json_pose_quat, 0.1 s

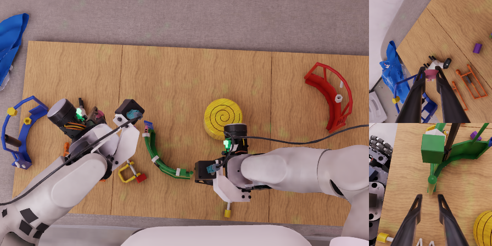R 217 -2 85, 0 72 -69, 100 0 1, 19. L 318 168 172, 63 5 -78, -59 -62 -52, 14. Camera 141 26 1058, 18 0 -98, -3 -100 0
{"right": {"position": [0.217, -0.002, 0.085], "rotation": [0.277, -0.649, -0.651, -0.280], "gripper": 0.019}, "left": {"position": [0.318, 0.168, 0.172], "rotation": [0.168, -0.851, 0.405, -0.288], "gripper": 0.014}}

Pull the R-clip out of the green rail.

{"right": {"gripper": 0.021}, "left": {"position": [0.320, 0.192, 0.178], "rotation": [0.208, -0.848, 0.418, -0.252], "gripper": 0.000}}
